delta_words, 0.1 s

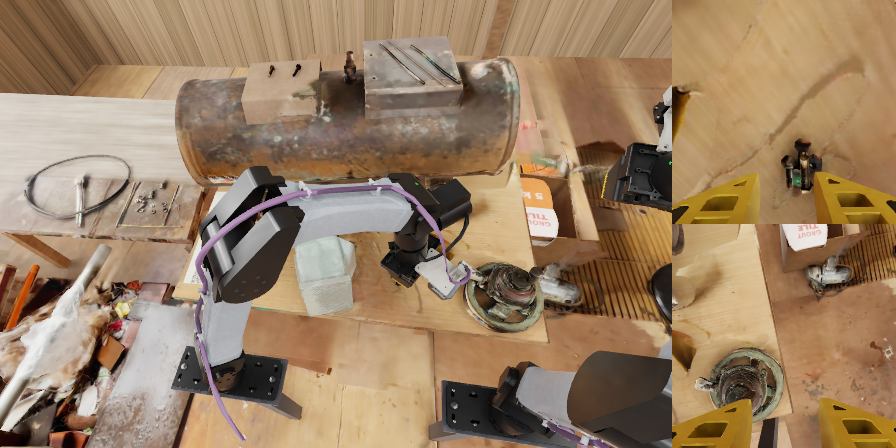R 375 397 294, 16 90 41, 94 -1 -34, 29. L 106 642 303, 12 99 -1, -66 7 -74, 23. Camera 694, -6 83 55, 100 7 0

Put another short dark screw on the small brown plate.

R right 0 tipaway 0 close 1 L right 5 up 6 away 2 tipaway 1 tipright 1 close 1
